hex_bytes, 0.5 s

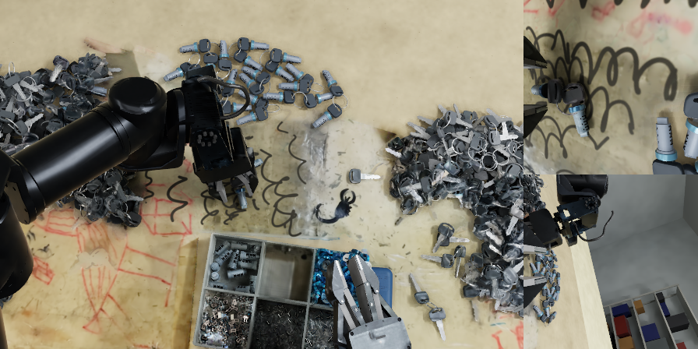R 110 872 109, -30 3 96, 91 32 27, 23. L -42 1036 261, 19 94 -28, 96 -12 23, 37. Camera 1073, 0 96 27, 100 0 0

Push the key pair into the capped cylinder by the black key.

800800800800800800C725E88515CE7FB7FC802A47
